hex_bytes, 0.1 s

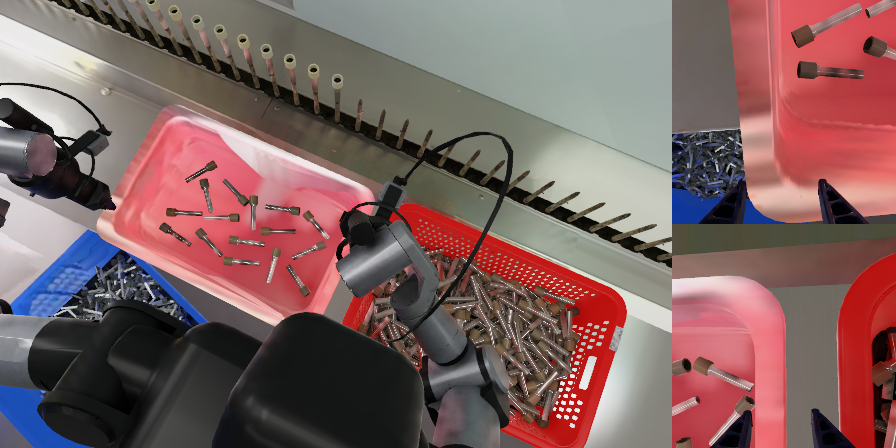R 67 993 207, 2 90 43, 90 18 -40, 34. L -478 991 256, 11 99 -1, 90 -10 -42, 41. Camera 1217, 0 98 21, 100 0 0

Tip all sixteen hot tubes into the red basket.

8007FB8127F07EE807ABE7EB7EA80D8077F07EE9CE
